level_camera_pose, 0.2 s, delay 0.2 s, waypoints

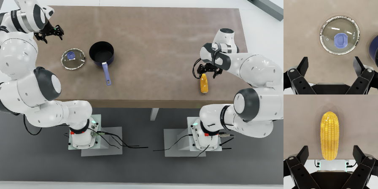R 431 1097 507, -2 95 -32, 100 1 -3, 87. L -523 949 681, 0 100 0, 96 0 27, 87. Camera 1171, 1 94 33, 100 -1 0
R608774377498595468600501497087 L369737420500600500596500527087

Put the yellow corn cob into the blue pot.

R607774376498595470600501497087 L369737420500600500596500528087
